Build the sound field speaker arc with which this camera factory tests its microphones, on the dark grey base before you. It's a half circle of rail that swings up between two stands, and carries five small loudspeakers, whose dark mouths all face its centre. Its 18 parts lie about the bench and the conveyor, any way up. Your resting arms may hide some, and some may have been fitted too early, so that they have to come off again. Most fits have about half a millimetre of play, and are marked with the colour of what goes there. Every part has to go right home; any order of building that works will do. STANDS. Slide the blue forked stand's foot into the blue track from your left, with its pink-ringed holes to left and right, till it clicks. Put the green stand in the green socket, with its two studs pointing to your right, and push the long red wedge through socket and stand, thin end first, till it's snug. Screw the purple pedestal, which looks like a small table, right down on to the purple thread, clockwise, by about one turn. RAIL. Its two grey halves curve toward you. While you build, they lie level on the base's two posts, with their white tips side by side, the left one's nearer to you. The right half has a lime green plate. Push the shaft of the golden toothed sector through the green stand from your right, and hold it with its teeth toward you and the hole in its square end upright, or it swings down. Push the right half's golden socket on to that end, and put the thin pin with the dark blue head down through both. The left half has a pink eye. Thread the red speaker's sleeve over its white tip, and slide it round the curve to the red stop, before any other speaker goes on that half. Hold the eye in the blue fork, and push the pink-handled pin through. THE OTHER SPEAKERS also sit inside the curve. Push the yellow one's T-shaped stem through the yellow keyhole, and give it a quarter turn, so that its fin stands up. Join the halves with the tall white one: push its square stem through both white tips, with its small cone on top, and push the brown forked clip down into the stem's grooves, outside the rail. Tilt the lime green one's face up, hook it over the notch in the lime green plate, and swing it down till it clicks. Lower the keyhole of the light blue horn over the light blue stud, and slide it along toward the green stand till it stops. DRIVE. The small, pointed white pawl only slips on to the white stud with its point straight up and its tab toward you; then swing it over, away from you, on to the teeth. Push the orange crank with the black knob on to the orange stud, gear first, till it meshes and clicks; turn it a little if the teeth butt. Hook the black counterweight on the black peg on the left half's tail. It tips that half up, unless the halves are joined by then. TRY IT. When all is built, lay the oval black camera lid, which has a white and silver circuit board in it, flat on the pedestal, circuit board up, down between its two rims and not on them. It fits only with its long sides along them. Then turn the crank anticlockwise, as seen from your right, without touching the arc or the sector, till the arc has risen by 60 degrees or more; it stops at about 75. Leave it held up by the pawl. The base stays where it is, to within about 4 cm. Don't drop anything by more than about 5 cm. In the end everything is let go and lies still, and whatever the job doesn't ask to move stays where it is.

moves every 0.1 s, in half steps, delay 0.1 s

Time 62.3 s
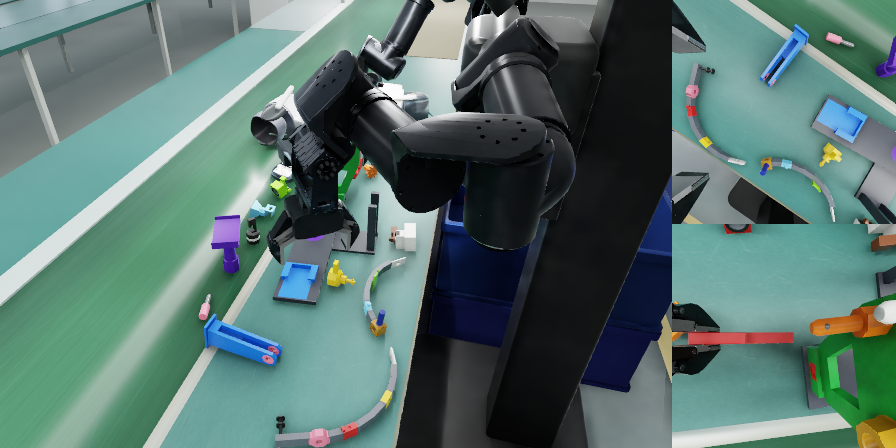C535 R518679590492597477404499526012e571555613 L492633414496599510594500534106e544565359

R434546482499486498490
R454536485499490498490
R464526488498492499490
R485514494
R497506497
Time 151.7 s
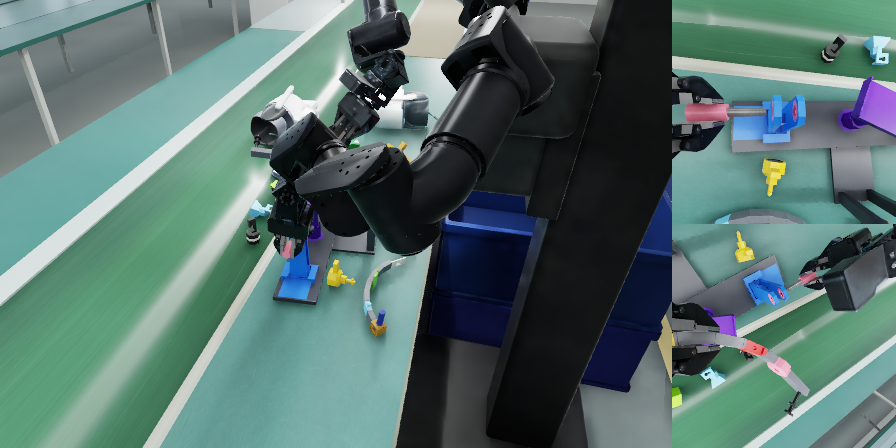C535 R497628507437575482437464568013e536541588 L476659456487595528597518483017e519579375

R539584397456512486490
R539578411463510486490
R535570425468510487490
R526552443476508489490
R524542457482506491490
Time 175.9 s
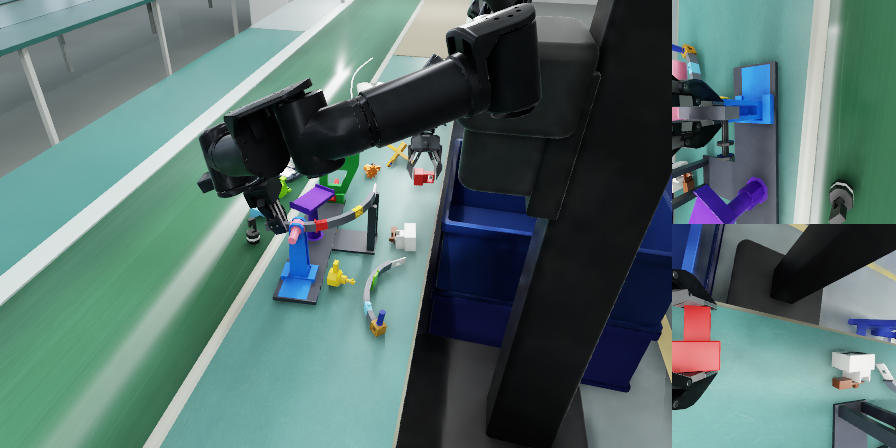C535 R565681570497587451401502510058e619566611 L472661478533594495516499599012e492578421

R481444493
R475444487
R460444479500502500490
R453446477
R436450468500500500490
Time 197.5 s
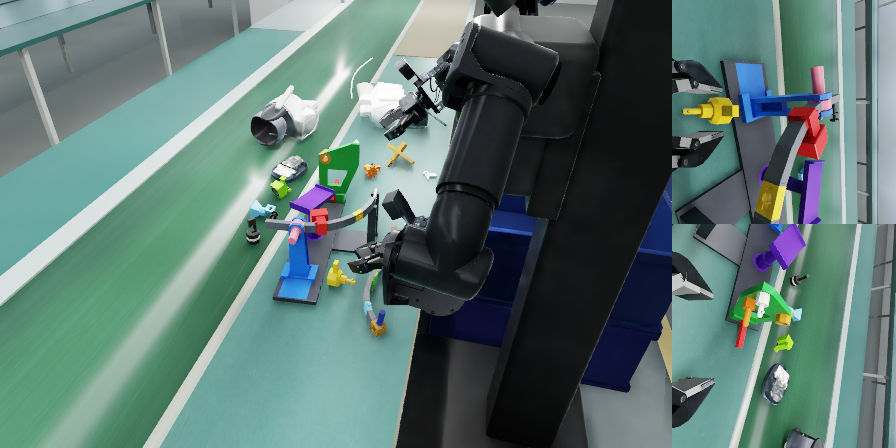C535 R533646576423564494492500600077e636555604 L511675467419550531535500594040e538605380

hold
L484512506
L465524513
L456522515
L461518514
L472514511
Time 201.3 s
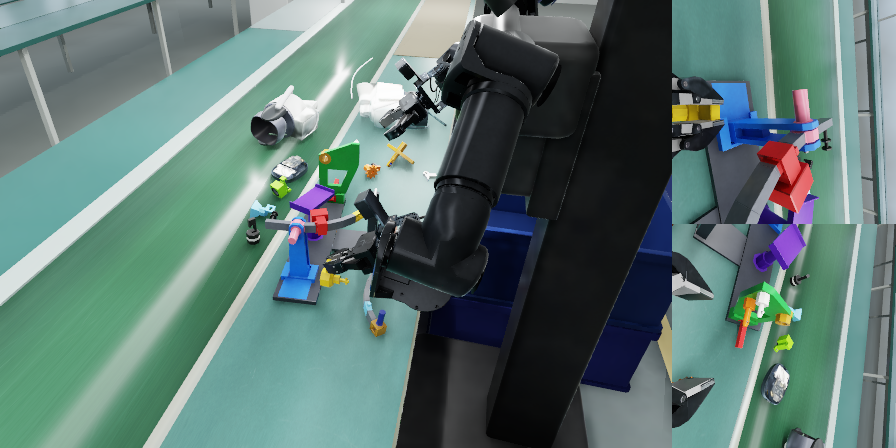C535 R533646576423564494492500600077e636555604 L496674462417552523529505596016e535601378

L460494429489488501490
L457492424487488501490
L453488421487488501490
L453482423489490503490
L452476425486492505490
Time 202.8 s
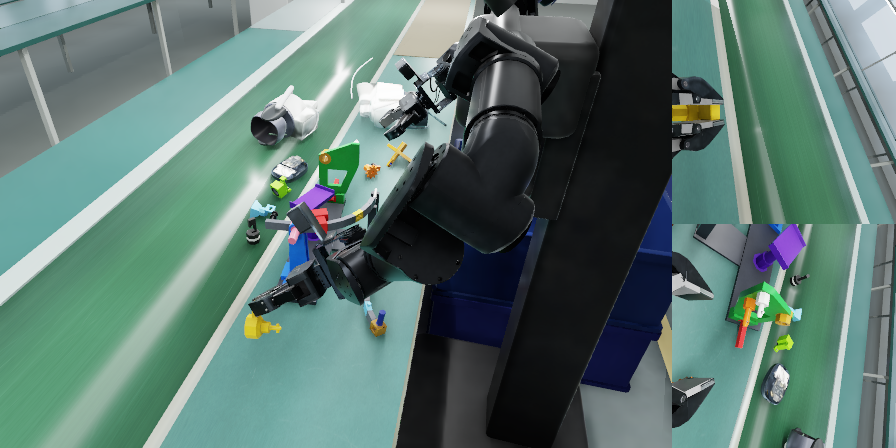C535 R533646576423564494492500600077e636555604 L464655412413548492514541590016e538569362

L441424494484512506490
L442424513486516506490
L445424526486518506490
L453428543488520505490
L457430557488522505490
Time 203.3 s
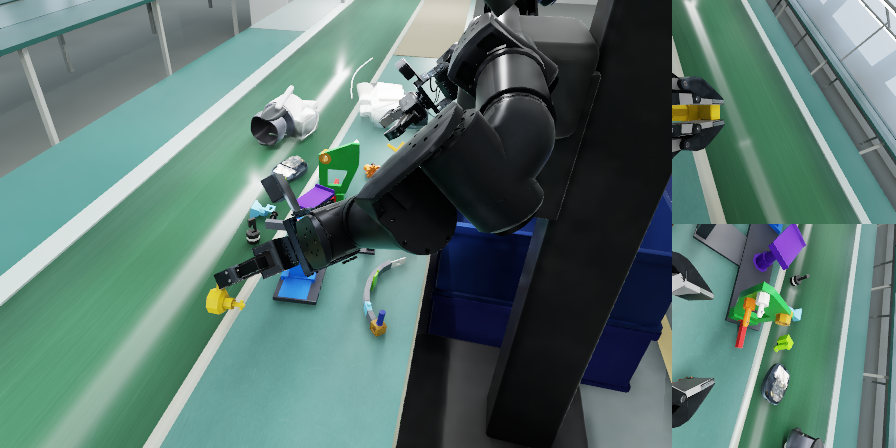C535 R533646576423564494492500600077e636555604 L451639414411545498525553581016e538561360

L468442570491522504490
L475450582493524502490
L486458589496524501490
L491460591496522501490
L499466593498524501490
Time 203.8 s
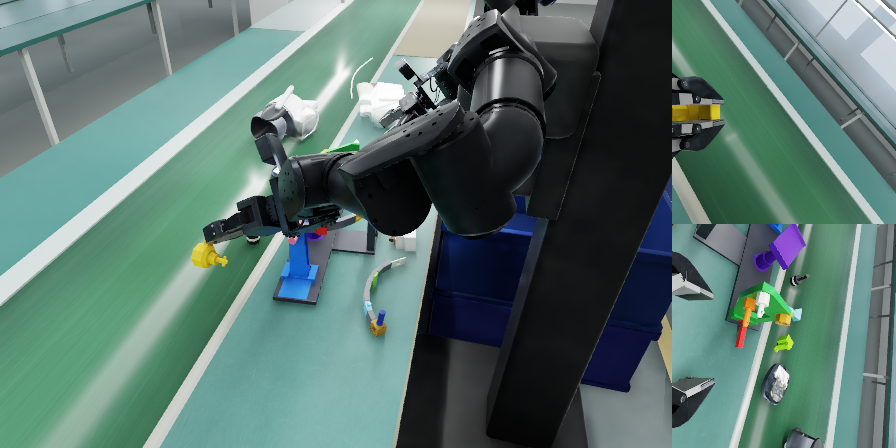C535 R533646576423564494492500600077e636555604 L445629431412545511540560569016e534564362

L503470594498524499490
L510476590498522499490e475546522
L514476593500522500490e474550526
L525488590501522496490
L529488589499522496490
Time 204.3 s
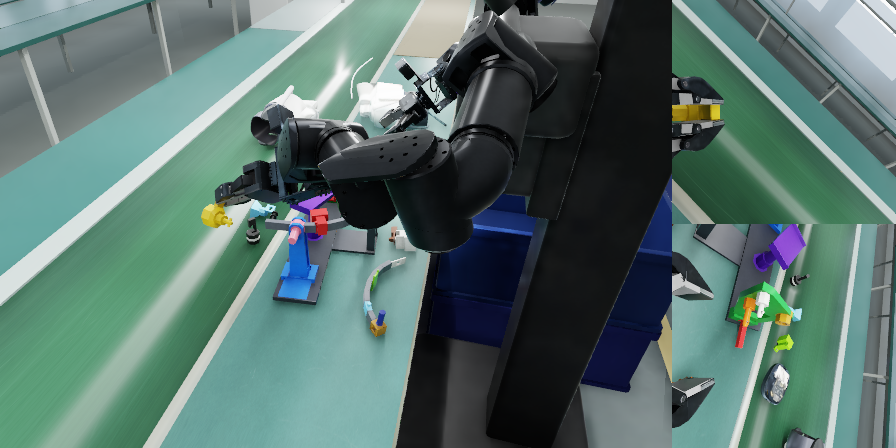C535 R533646576423564494492500600077e636555604 L448624453416547527554561558016e526573368

L529482589501522498490
L534482588502522499490
L539486585501522496490
L541488584501522496490
L544486583503522497490e474538541
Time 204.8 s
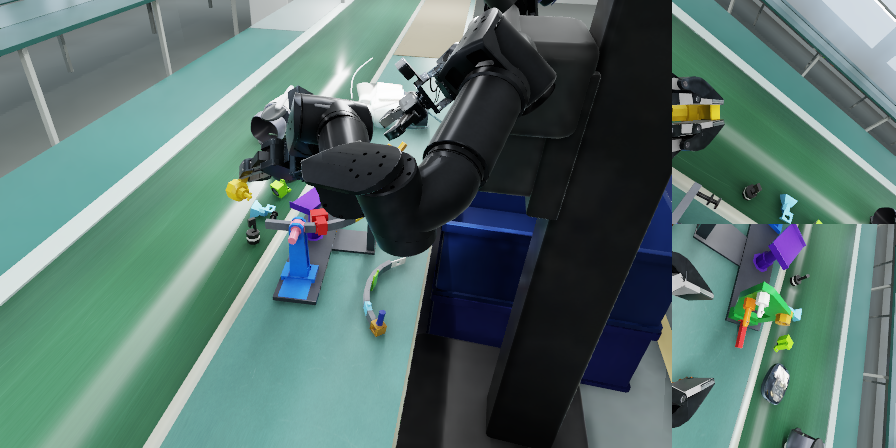C535 R533646576423564494492500600077e636555604 L456622474425551542566559547016e519581376

L549488580503520497490e476538541
L551488578504520495490
L553488577504522495490
L555484573504522495490
L559486570504520495490
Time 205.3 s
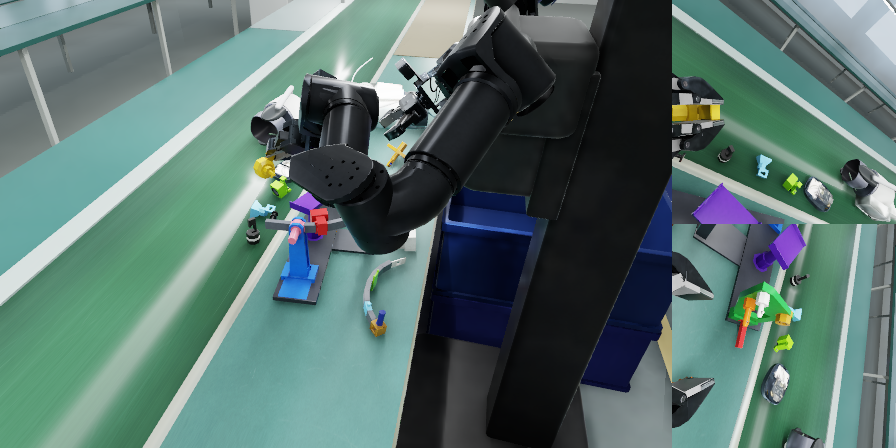C535 R533646576423564494492500600077e636555604 L468620493436553555576555535016e513588386

L559484566505518495490e481526545
L558484562505518495490
L550488551503516497490
L544488545503514497490
L532490534502510499490
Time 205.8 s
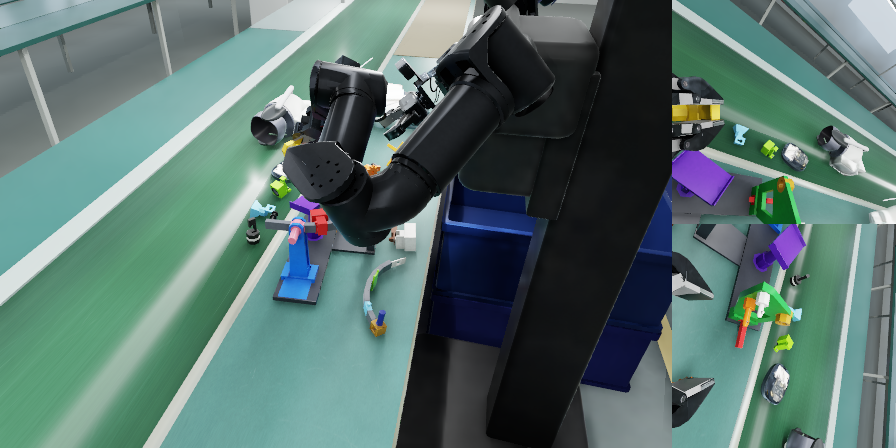C535 R533646576423564494492500600077e636555604 L482617508448555566583550525016e508593396

L522492525502508499490
L511496511
L505496505
L501496502
hold
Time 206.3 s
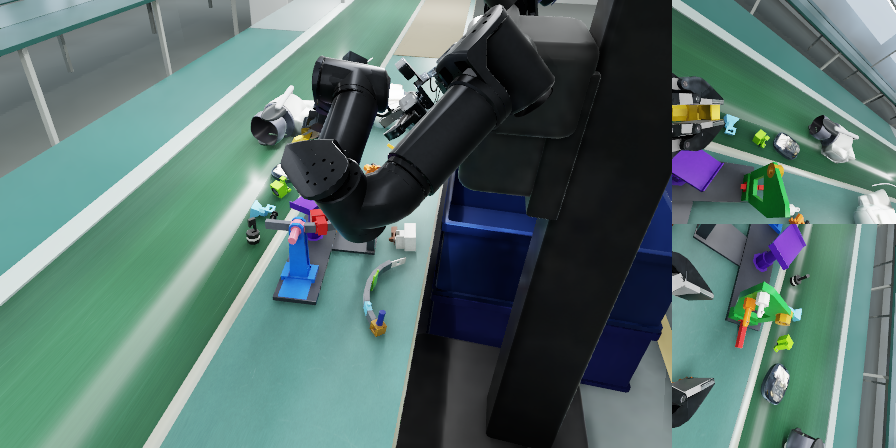C535 R533646576423564494492500600077e636555604 L486617512452555568585549521016e507594399

hold
hold
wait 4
R487494486501488498479
R474488472502476494479
R455476459502464494484
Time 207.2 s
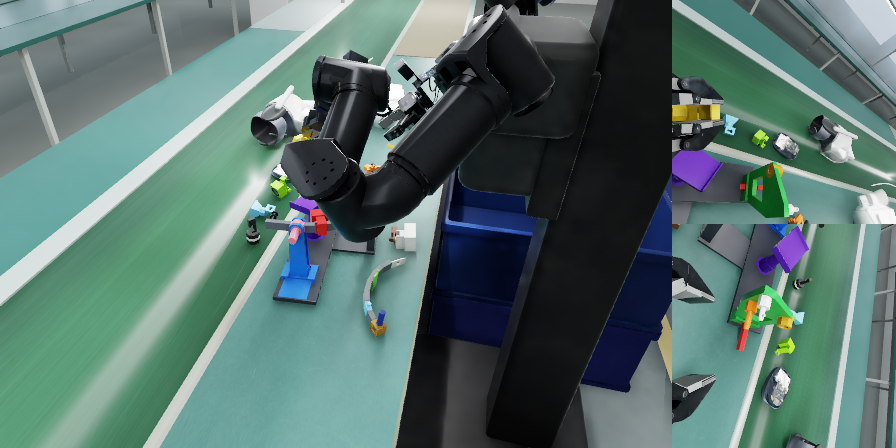C535 R533646574425566490487500599065e634555605 L486616512452554569585549521016e507594400

R445470450502456494500
R435466443502450494500
R430462437502444492500
R426462436502442492500
R424460438502444492500
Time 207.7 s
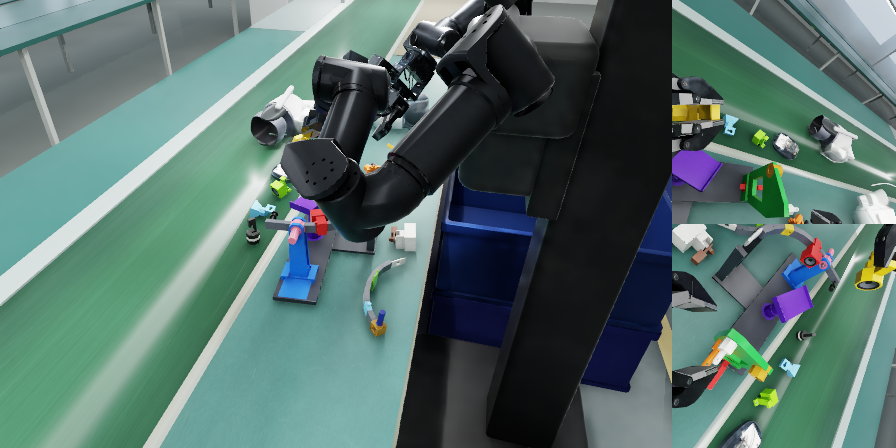C535 R521641560443572461447504585056e618557612 L486616512452554569585549521016e507594400

R426462436502444492500
R424460436502442492500
R426464436504442493500
R426464436504444493500
R431466435502444492500
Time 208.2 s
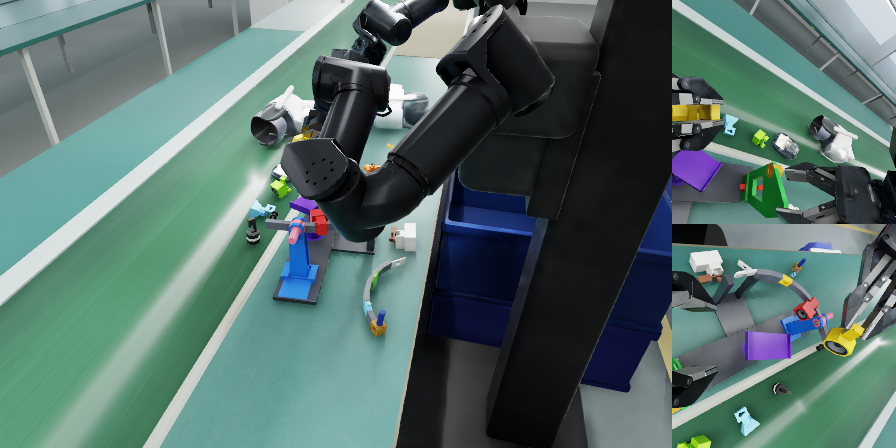C535 R505633544476577441413511549056e585558615 L486616512452554569585549521016e507594400

R429466435502444492500
R429466435503444490500e356474442
R429466433503442490500e360474428
R434470438503446490500
R438474439503450490500
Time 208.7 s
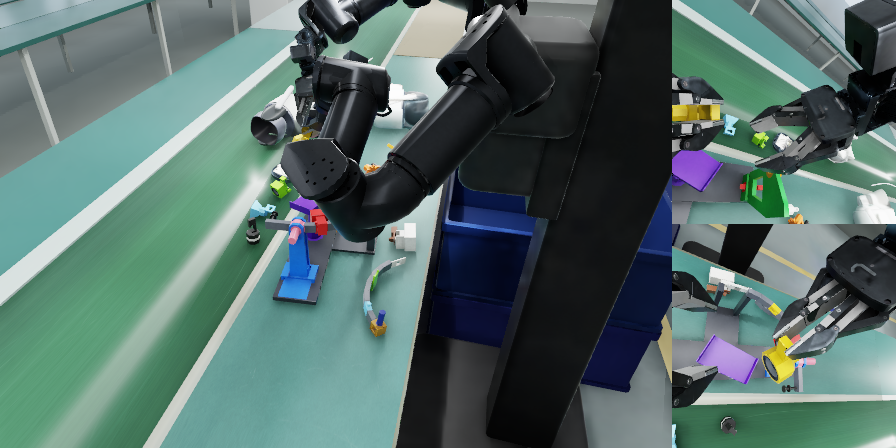C535 R490624529515578439402520501056e551554603 L486616512452554569585549521016e507594400

R448480448502458492500
R455484454502464494500
R466490466501474496500
R474492472501480498500
R488496484501490498500
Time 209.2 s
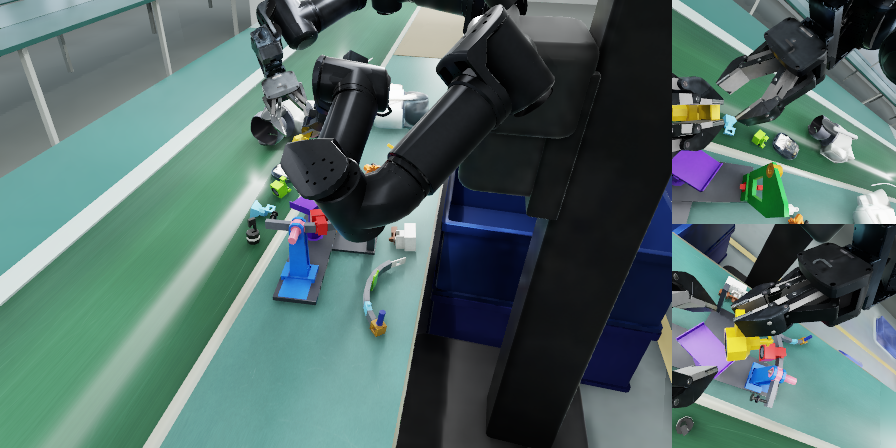C535 R479619519539577449408526470056e532554585 L486616512452554569585549521016e507594400

R494500492
hold
hold
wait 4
R510518486
R518534474
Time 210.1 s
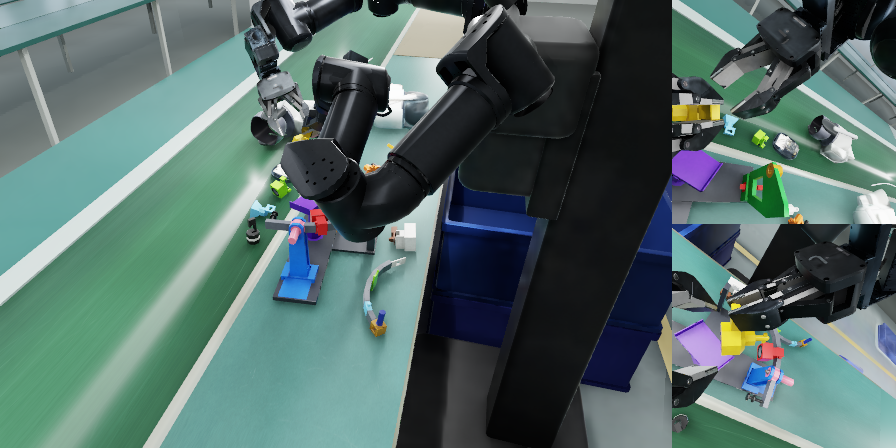C535 R478620517540577450409527468056e530555582 L486616512452554569585549521016e507594400

R524538473
R522536479
R516526488
R513518491
R505510495
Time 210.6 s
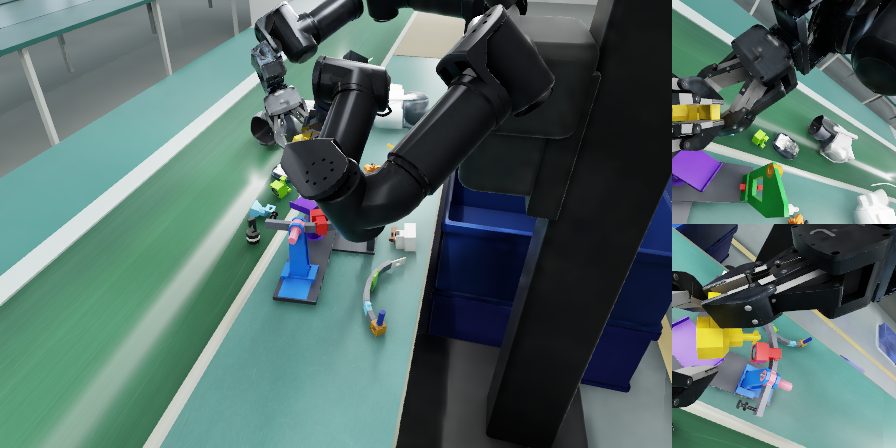C535 R482626512540577450409527467056e530558582 L486616512452554569585549521016e507594400

R502506499
hold
hold
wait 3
R500500500500500500472
R500500500500500500472
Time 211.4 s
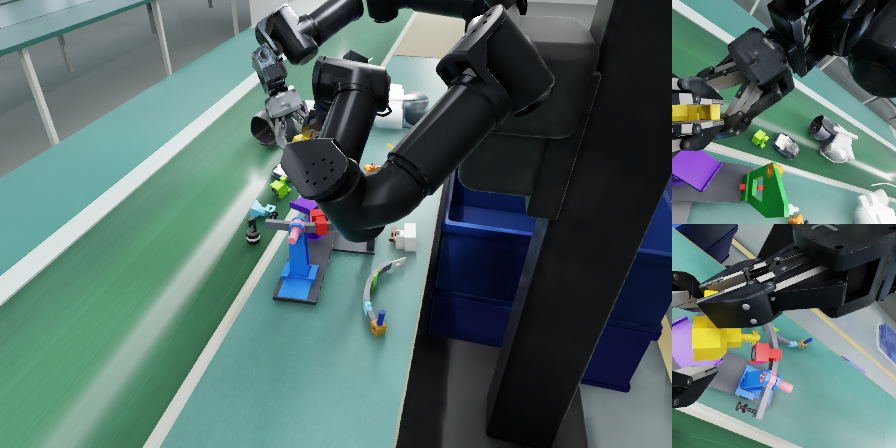C535 R482627512541577450409527467052e530558581 L486616512452554569585549521016e507594400

R500500500500500500481
R500500500500500500489
R500500500500500500489
R500500500500500500489
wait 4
L500500500500500500514
L500500500500500500513
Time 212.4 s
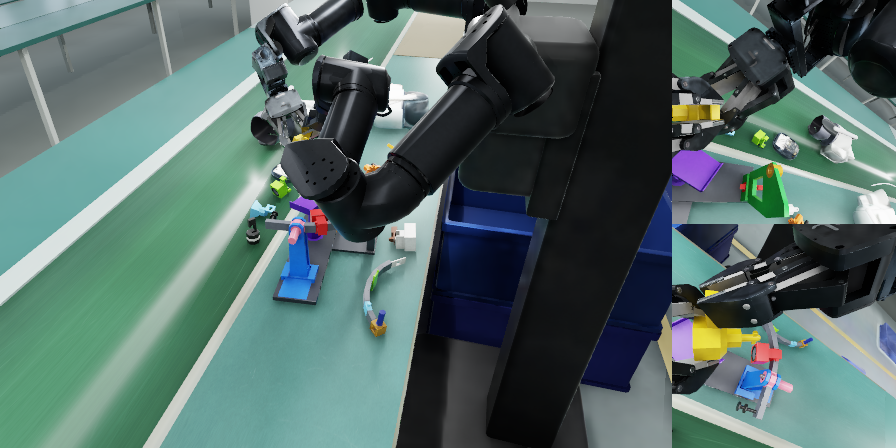C535 R482628512541577450409527467039e530558581 L486616512452554569585549521016e507594400

L500500500500500500511
hold
hold
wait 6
L511488482
L522474467
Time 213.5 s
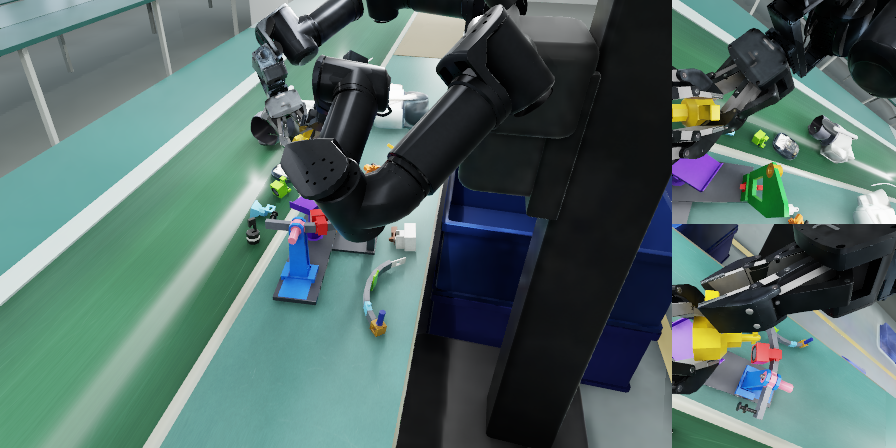C535 R482628512541577450409527467039e530558581 L487616512452554569585549521028e507593399

L522470458
L521472462
L496498431502494499500e537452411
L472522399504488495500e576426359
L463544371498484491500
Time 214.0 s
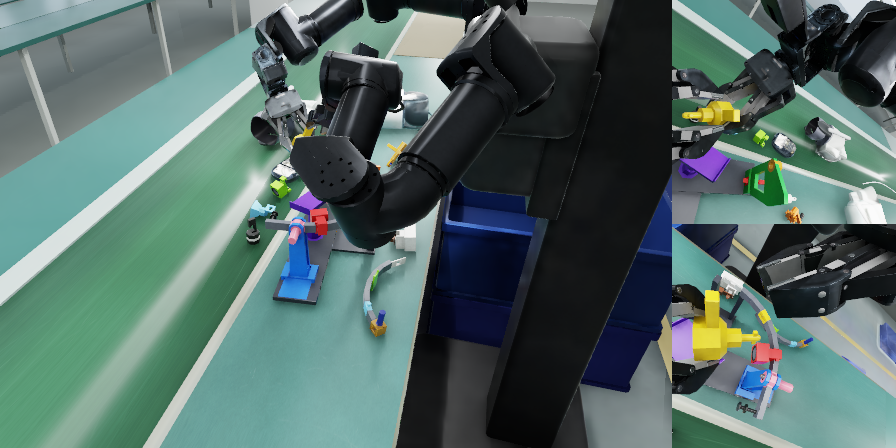C535 R482628512541577450409527467039e530558581 L489610500451552570585547524028e512586387

L468546375501484490500
L469546379501484490500
L470548382499486487500
L468548377499486487500
L463550371499484489500
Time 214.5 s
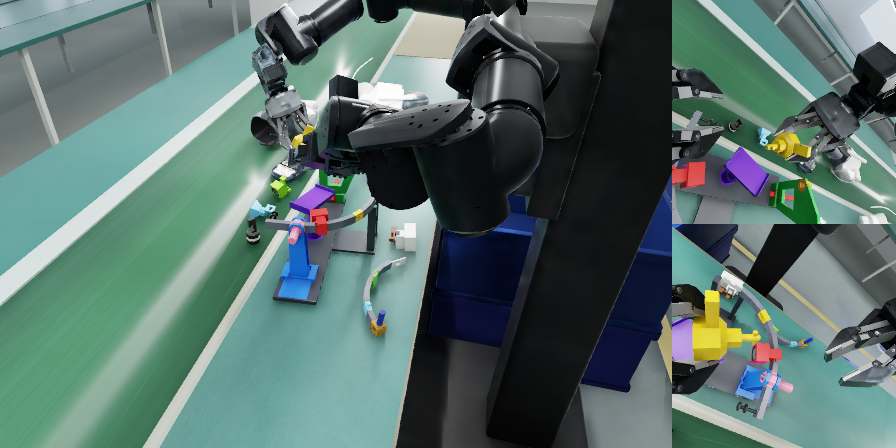C535 R482628512541577450409527467039e530558581 L481618473447553567585539536028e535560362

L466550374499484489500
L469546379499484489500
L472538397500486492500
L476532413500488492500e507464506
L485526436500492494500e500474506
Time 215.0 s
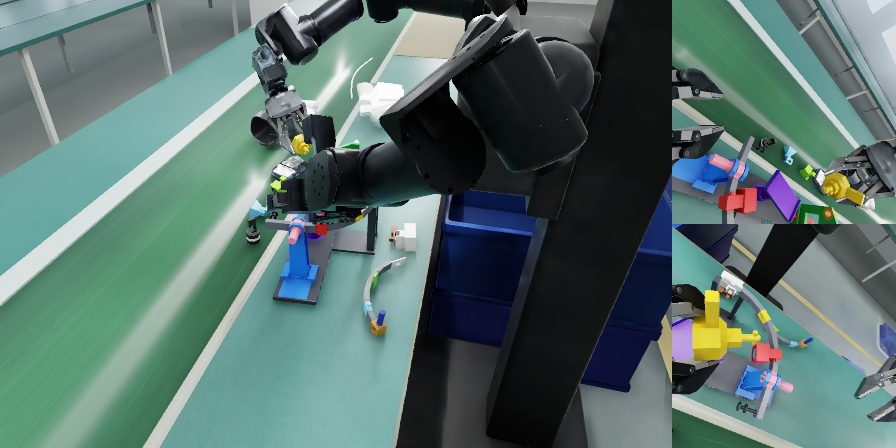C535 R482628512541577450409527467039e530558581 L473626447444555562582532547028e544542359

L489522449497494495500
L495512472
L498506485
L502504494
L501504496
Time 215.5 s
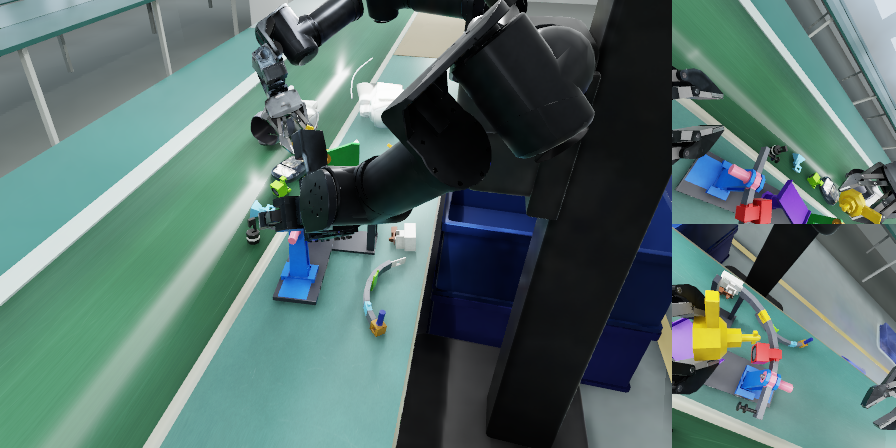C535 R482628512541577450409527467039e530558581 L471629439443556560582530549028e544539360

L501504496
L501502496
hold
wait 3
R507512496495496511490
R513526489490490522490
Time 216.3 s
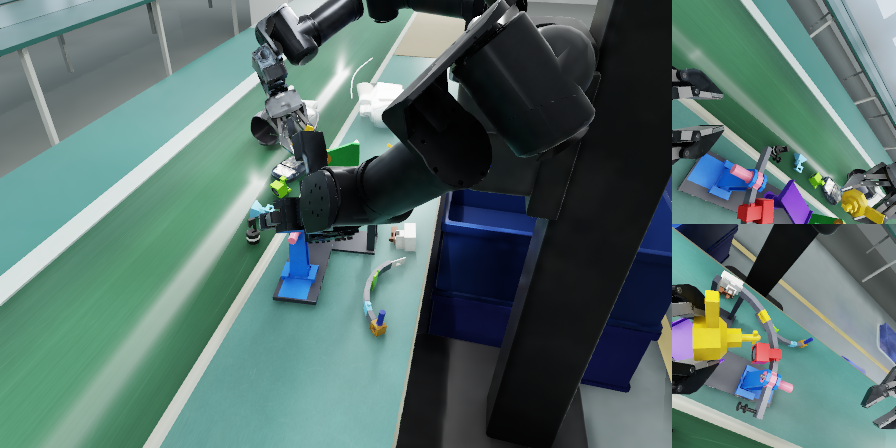C535 R482628511539577450409525467039e530559582 L471629438443557559582530549028e544539360

R527542487485486531490
R531552484482486536490
R540562482478482542490
R545570481477480546490
R548572478477480546490
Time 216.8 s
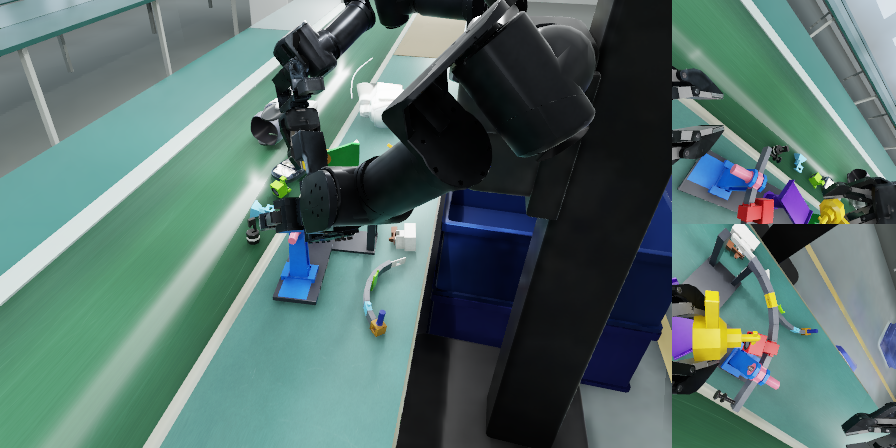C535 R486638506518579442413486453039e537565590 L471629438443557559582530549028e544539360

R548572478477480546490
R548568478478480544490
R547566480479482540490
R540556482480486534490
R535550485484488527490
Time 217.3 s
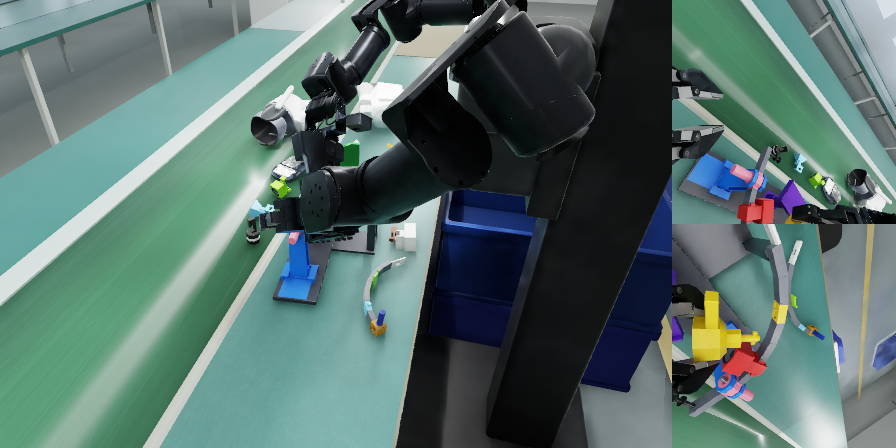C535 R495653500497569428438442447039e545575595 L471629438443557559582530549028e544539360

R525538490490492520490
R521530493492494514490
R511516497496496507490
R508510502
hold
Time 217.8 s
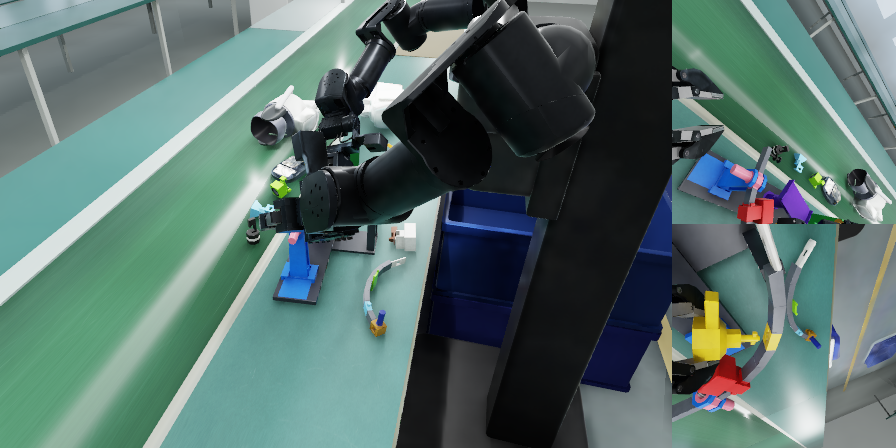C535 R499660498492562422450430449040e548581596 L471629438443557559582530549028e544539360

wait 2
R507502498
R512502495498502499490
R510502494
R509502496
R507502496
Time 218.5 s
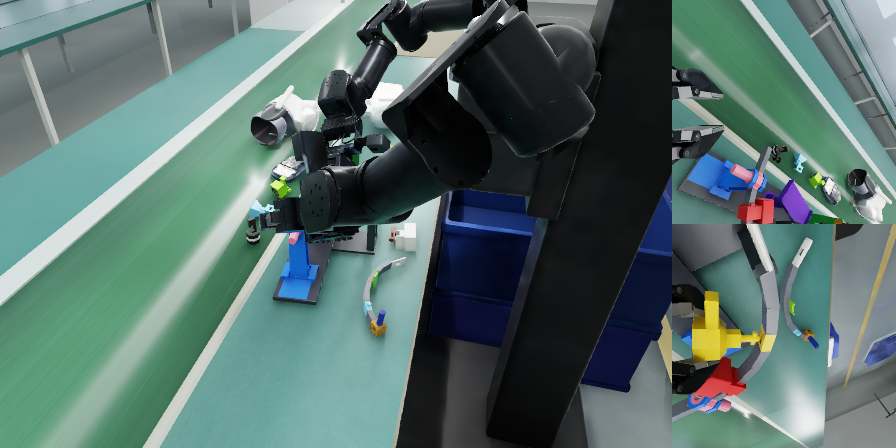C535 R501660497492562422450430450040e548581596 L471629438443557559582530549028e544539360

R507502496
R507502496
R508502494
R510502492
R513502491
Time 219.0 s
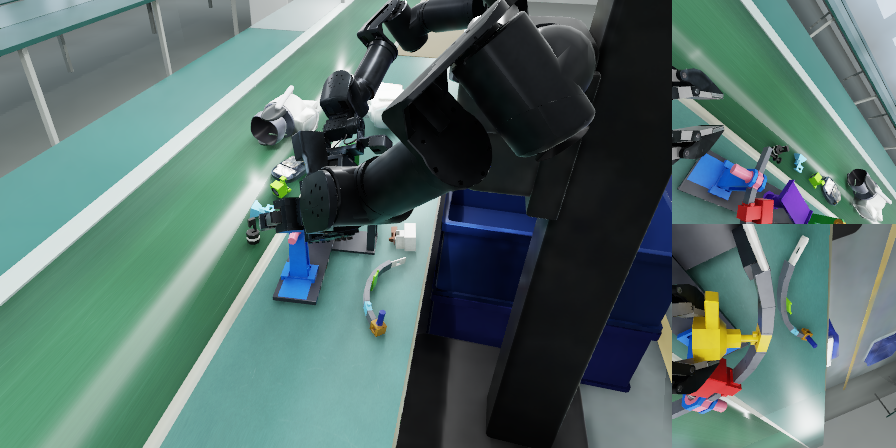C535 R502660495491562422450429450040e549581596 L471629438443557559582530549028e544539360

R512502493
R510502492
R510502492
R510502492
R513502491
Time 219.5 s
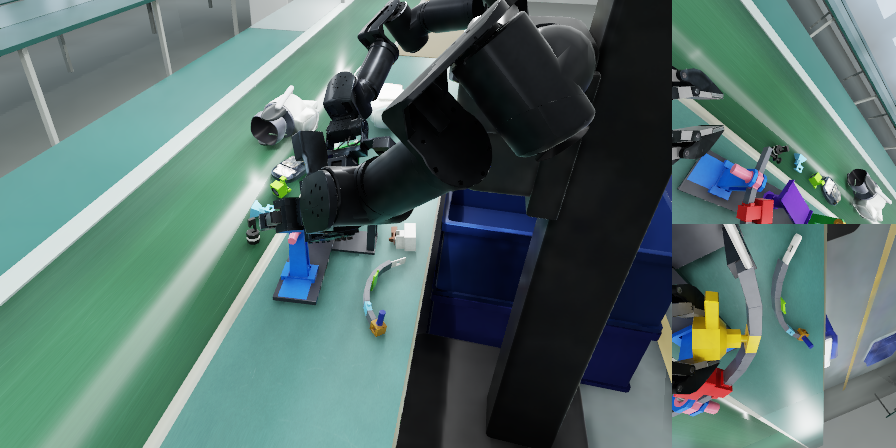C535 R504660493491562422450429450040e549582596 L471629438443557559582530549028e544539360

R513502491
R510502494
R504502501
R501502502
hold
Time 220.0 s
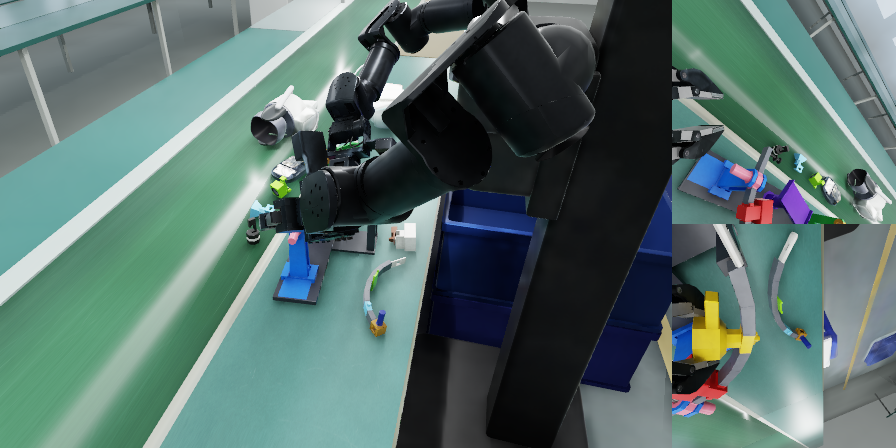C535 R505660492491562422450429450040e549582596 L471629438443557559582530549028e544539360

hold
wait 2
R503502503511500489490
R503504503523500477490
R504502501528498474490
R504502501528498474490
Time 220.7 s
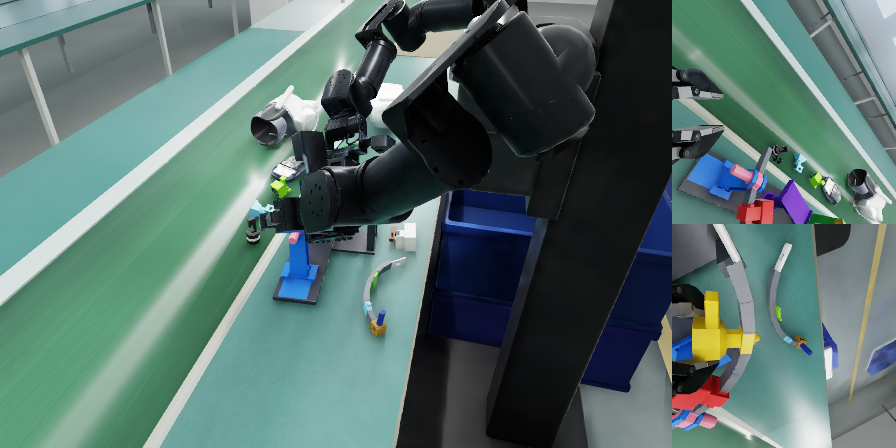C535 R505661493498570429442441444040e546580594 L471629438443557559582530549028e544539360

R504502501528498474490
R504500501528498474490
R504500501528498474490
R504500501528498474490
R504500501526498474490
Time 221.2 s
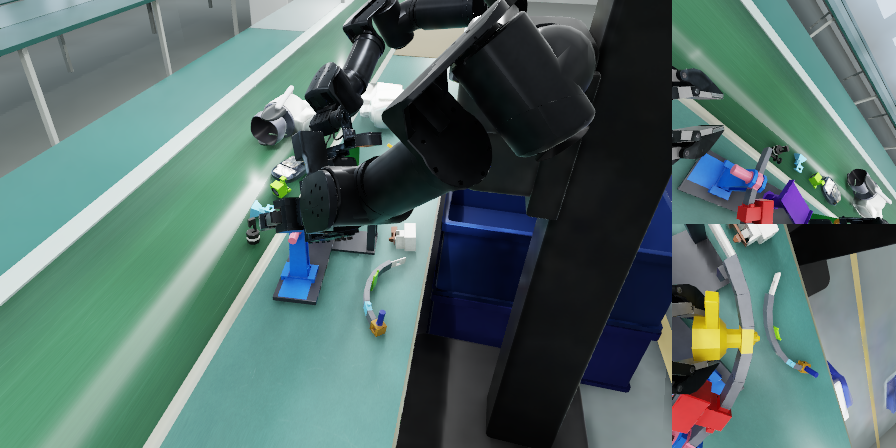C535 R506661494517584448432472433040e538577588 L471629438443557559582530549028e544539360

R504500501526498472490
R502500499517498484490
R501500496505498497490
hold
hold
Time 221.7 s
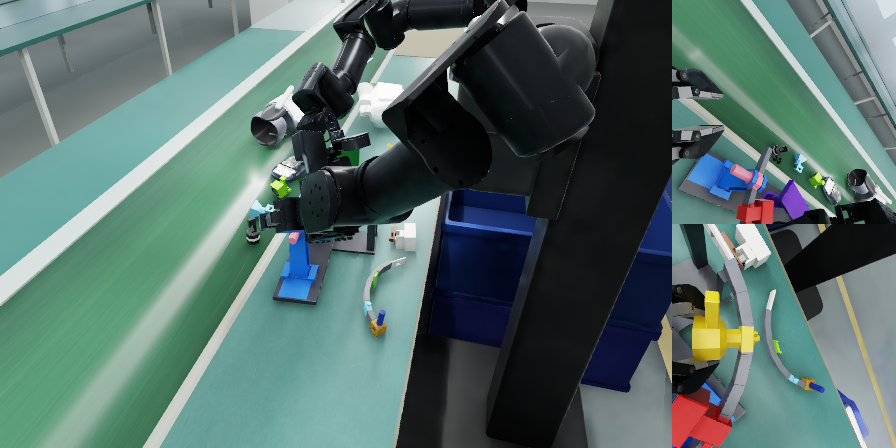C535 R507661494530587460430492429040e532575581 L471629438443557559582530549028e544539360

hold
R502500501500500500514
R502500501500500500511
R500500500500500500508
hold
hold
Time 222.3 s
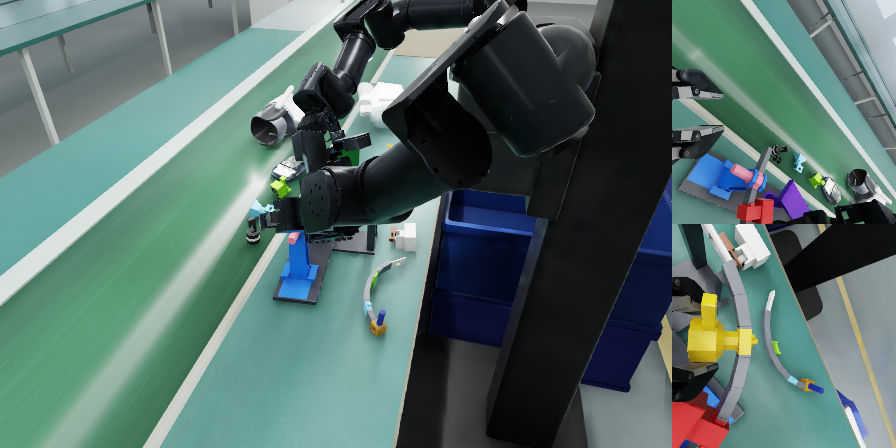C535 R507661494530587460430492429049e532575581 L471629438443557559582530549028e544539360

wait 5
R493482509
R488464515
R482452520
R482452520
R482452520
R482452520
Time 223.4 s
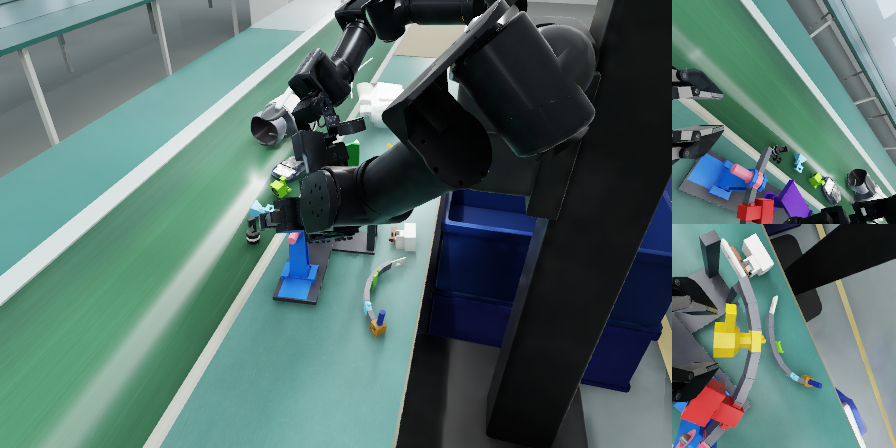C535 R504653498530587460430492429049e533571584 L471629438443557559582530549028e544539360

R490470512
R497488503
hold
hold
hold
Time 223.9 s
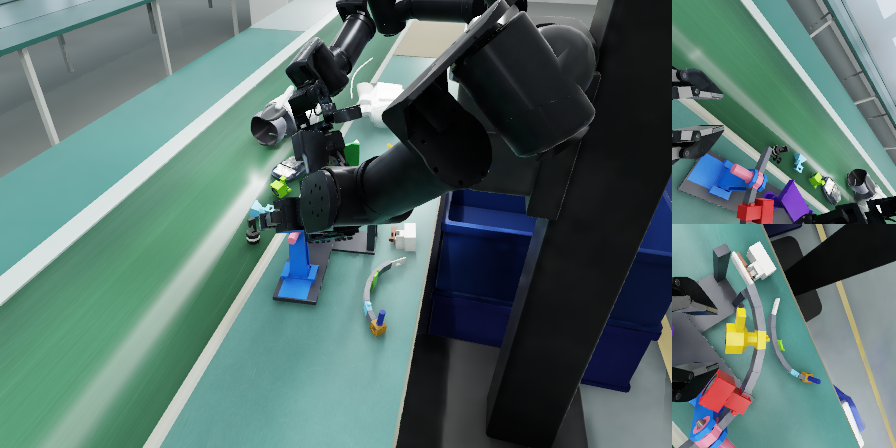C535 R502648500530587460430492429049e534568586 L471629438443557559582530549028e544539360

R506494500494510498484
R510490501488522499484
R517484507480532497489
R523482506476538496500
R525480509472544496500
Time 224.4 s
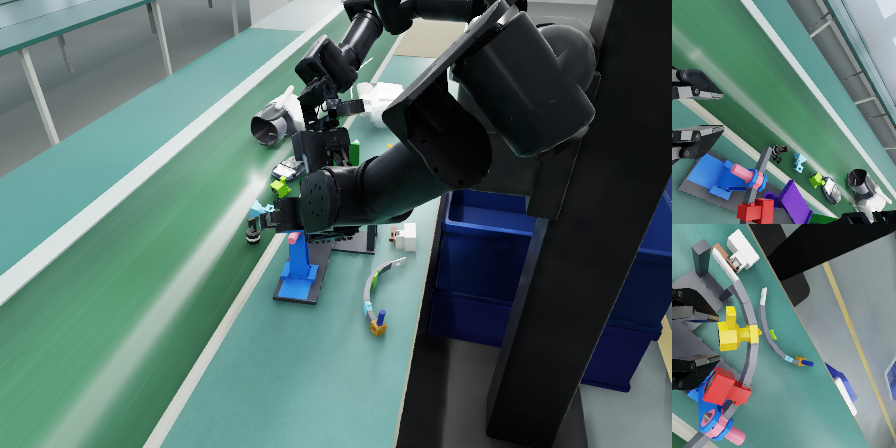C535 R504645500522582447418486444034e541568593 L471629438443557559582530549028e544539360

R529478508470548496500
R532480513469550493500
R532482511469550493500
R532492511471550494500
R535498510469550493500
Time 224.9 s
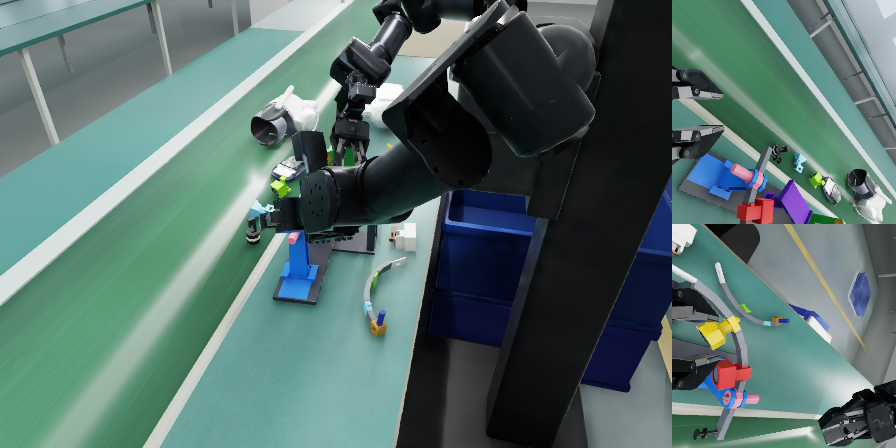C535 R509639502494563422403478489034e561572607 L471629438443557559582530549028e544539360

R535506510469550493500
R537516510469550491500
R539524509467550491500
R541532509467550491500
R541536509469546491500
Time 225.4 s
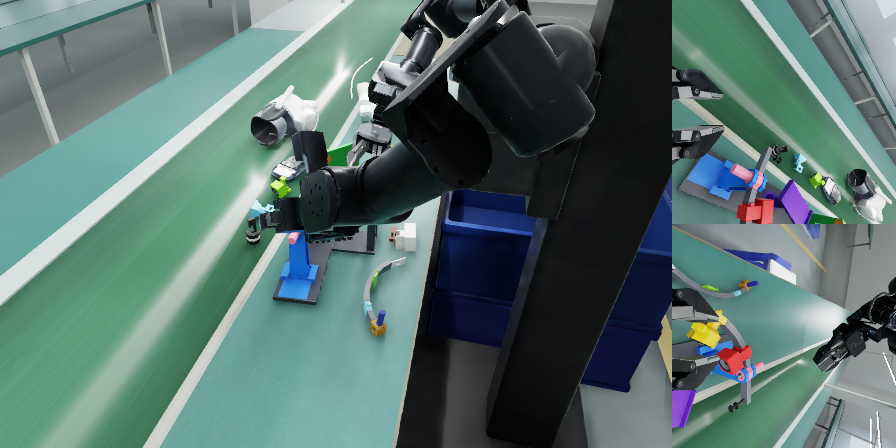C535 R514640504458539418409485539034e579578612 L471629438443557559582530549028e544539360

R539538509472544490500
R534534505475538491500
R531528500479530492500
R523522498485522494500
R519518499489516495500
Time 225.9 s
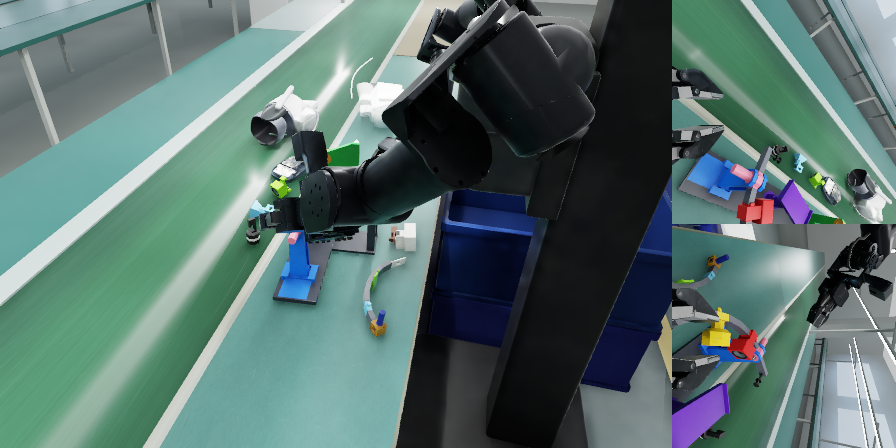C535 R520645507432524431429500570034e587586610 L471629438443557559582530549028e544539360

R513510497494508498500
R509506496
R503502497
hold
hold
